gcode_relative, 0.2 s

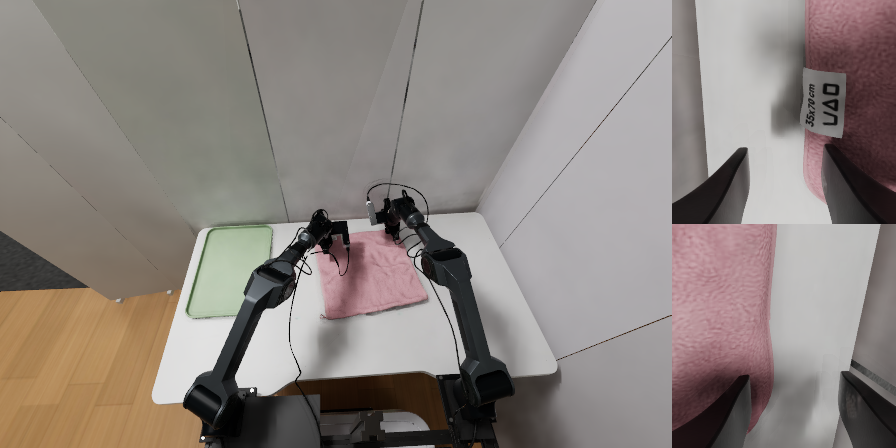R 593 -199 28, 38 5 -92, 91 12 39, 50. L 560 52 29, 49 0 -87, -87 -10 -48, 42. Camera -88 29 911, 62 -2 -79, -5 -100 -1

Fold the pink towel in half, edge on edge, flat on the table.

T1 G91 G1 X0.3 Y-0.4 Z0.3 A0.0 B0.0 C0.0 S50.1
T2 G91 G1 X0.2 Y0.2 Z-5.0 A-0.3 B0.2 C0.0 S14.8
